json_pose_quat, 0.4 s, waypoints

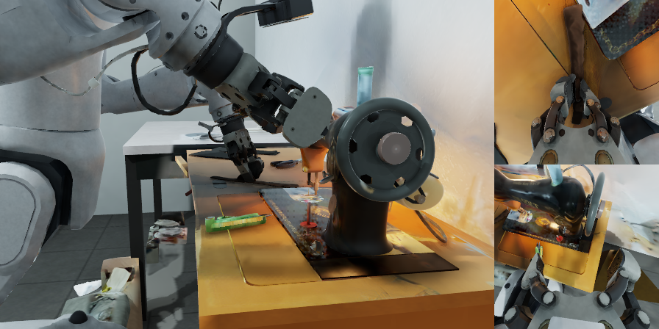R 348 -347 176, 77 21 -61, 27 -96 0, 121. L 373 99 16, 32 -22 -92, -57 -82 0, 9. Camera 215 -792 222, 16 97 -19, 99 -17 0
{"right": {"position": [0.348, -0.347, 0.176], "rotation": [0.061, -0.888, -0.120, -0.440], "gripper": 0.121}, "left": {"position": [0.373, 0.099, 0.016], "rotation": [0.061, 0.935, -0.292, 0.190], "gripper": 0.009}}

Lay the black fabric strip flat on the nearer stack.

{"left": {"position": [0.372, 0.100, 0.040], "rotation": [0.056, 0.936, -0.293, 0.187], "gripper": 0.000}}
